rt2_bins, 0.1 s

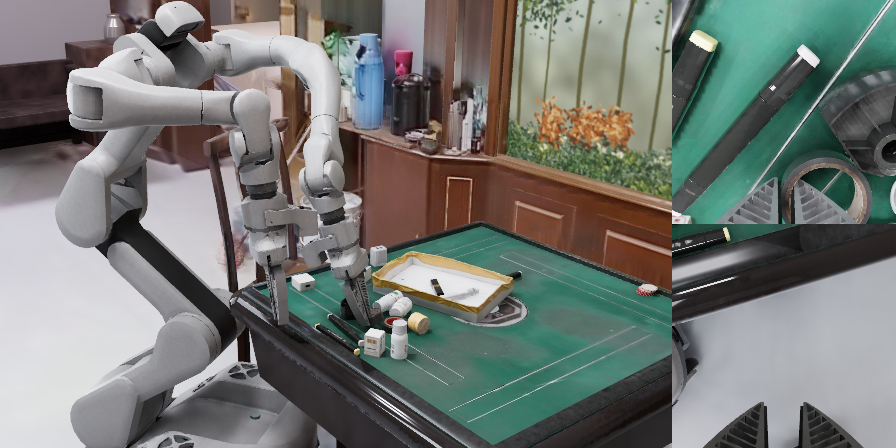R 446 -390 150, 14 -4 -99, 62 -78 11, 22. L 529 -117 25, 32 -1 -95, 3 100 0, 7. Camera 1032 -1661 847, -33 88 -34, 94 35 0

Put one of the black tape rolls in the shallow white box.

0 128 128 128 128 128 128 205 127 129 138 128 128 128 255
